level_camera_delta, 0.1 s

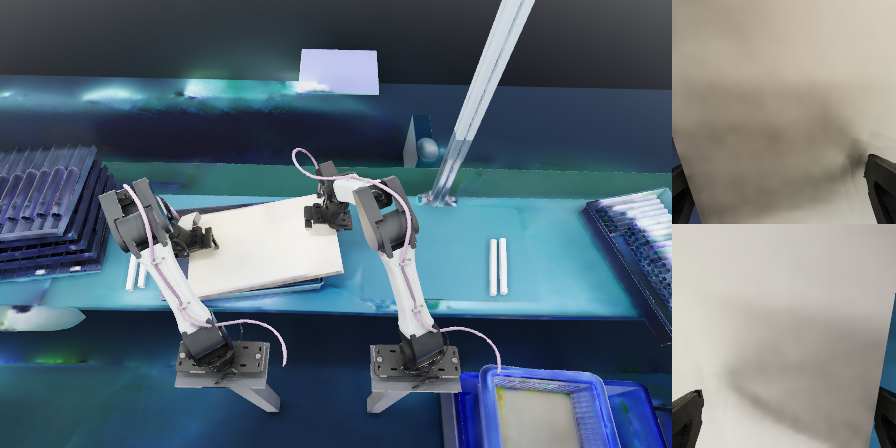R -24 1010 583, -27 96 4, 96 26 10, 90. L -394 1056 526, 31 94 10, 94 -32 13, 90. Camera 1141, 1 86 51, 100 -2 0

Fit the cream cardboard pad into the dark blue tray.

R479490500495498508501 L530503494493499478499
